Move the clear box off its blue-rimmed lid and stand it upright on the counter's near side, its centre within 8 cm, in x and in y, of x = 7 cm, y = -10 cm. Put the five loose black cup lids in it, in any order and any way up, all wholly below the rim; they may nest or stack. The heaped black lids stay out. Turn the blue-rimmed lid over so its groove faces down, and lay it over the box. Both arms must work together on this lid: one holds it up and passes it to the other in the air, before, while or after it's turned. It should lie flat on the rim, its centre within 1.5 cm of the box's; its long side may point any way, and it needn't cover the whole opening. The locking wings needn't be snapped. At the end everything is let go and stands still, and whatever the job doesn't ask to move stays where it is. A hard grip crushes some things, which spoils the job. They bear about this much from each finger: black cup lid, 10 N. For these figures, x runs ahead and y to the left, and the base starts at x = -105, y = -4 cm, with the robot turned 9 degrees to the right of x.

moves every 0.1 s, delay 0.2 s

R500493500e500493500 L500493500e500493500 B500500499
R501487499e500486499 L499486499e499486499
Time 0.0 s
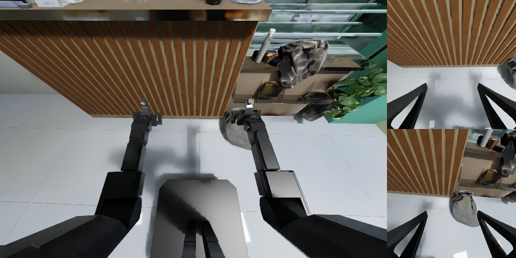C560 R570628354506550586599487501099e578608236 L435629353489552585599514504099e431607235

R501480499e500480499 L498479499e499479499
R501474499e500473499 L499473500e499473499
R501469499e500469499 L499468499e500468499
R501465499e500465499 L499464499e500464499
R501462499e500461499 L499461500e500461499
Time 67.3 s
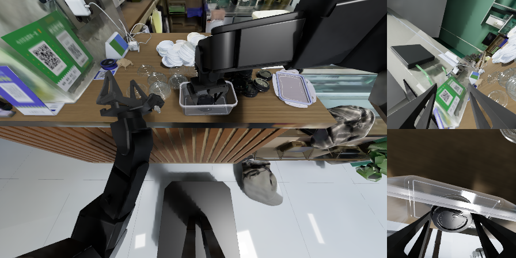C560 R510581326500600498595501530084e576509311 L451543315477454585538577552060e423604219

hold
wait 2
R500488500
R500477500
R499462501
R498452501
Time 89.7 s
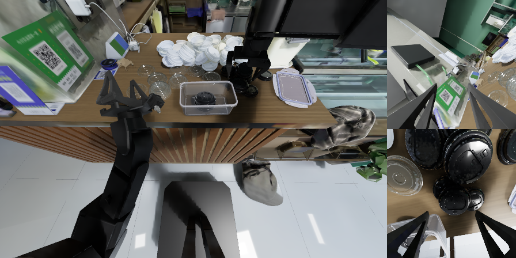C560 R546570349504600505598497480093e596501303 L451543315477454585538577552060e423604219

R502498501
R502498501
R501499500
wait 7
R493488496498496501500
R486476492497491503500
R476470489498488503500
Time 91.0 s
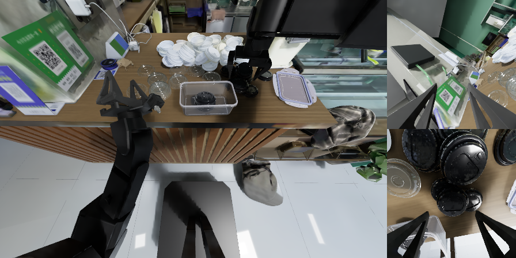C560 R547570349504600504598497479093e597500302 L451543315477454585538577552060e423604219

R469474485498486503500
R467485481496486503500
R461492479496486503500
R458494478496486503500
R456495477496485503500
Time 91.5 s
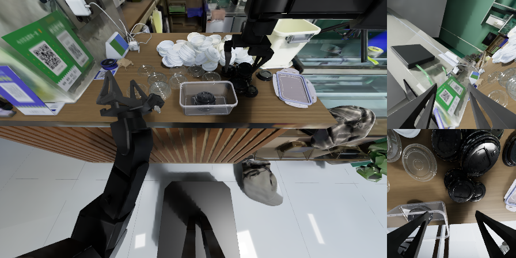C560 R539561345500600500600500495093e595494302 L451543315477454585538577552060e423604219

R456496476496485504500
R457497475496485504500
R459498476496486503500
R461505476495487503500
R466509478496488503500
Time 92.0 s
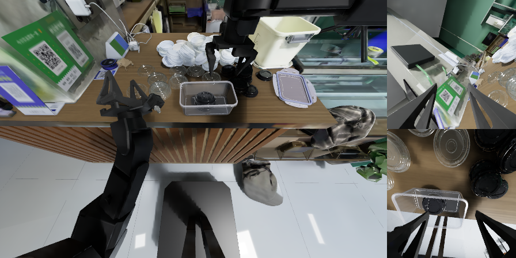C560 R523559338496600496599505514093e588494304 L451543315477454585538577552060e423604219

R473510480496490502500
R479506483497492502500
R483507487498495502500
R487509488498496501500
R489510488498496501500
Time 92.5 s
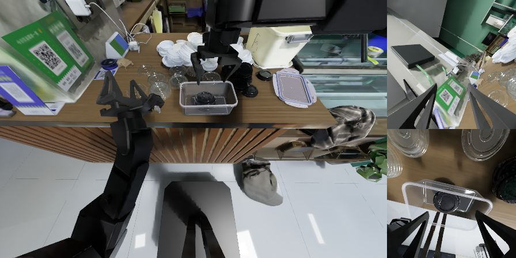C560 R513562333494599492596508525093e582497307 L451543315477454585538577552060e423604219

R489508489498496500500
R491508490498497500500
R490508491499497500500
R491509490498497501500
R490507490498497501500
